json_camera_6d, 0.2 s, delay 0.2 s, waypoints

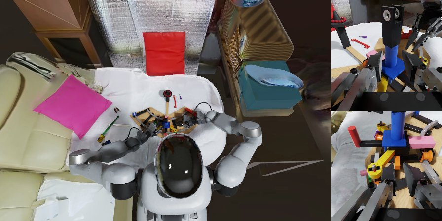R 86 114 1388, -86 23 45, 4 -86 51, 18. L -21 106 1340, 73 -44 53, 67 64 -38, 34. Camera 1396, -1 -47 -88
{"right": {"position": [0.086, 0.114, 1.388], "rotation": [-0.501, -0.459, -0.733, 0.041, -0.859, 0.510], "gripper": 0.018}, "left": {"position": [-0.021, 0.106, 1.340], "rotation": [0.173, -0.628, -0.759, 0.665, 0.643, -0.380], "gripper": 0.034}}

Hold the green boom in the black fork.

{"right": {"position": [0.089, 0.113, 1.389], "rotation": [-0.509, -0.460, -0.728, 0.043, -0.858, 0.512], "gripper": 0.017}, "left": {"position": [-0.031, 0.112, 1.342], "rotation": [0.180, -0.633, -0.753, 0.672, 0.638, -0.376], "gripper": 0.035}}
